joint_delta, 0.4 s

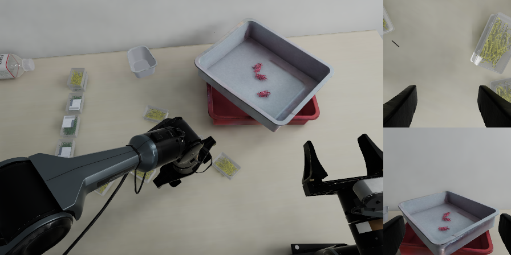R joints 2 1 1 2 2 -2, 189 -295 259, 100 3 3, 3 -100 0, 100. L joints -49 117 -77 6 47 -90, 252 -26 64, 15 -7 -99, 51 -85 14, 62. Camera -3 -4 721, 49 -6 -87, -11 -99 1

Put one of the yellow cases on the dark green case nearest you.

L463601310504593406501
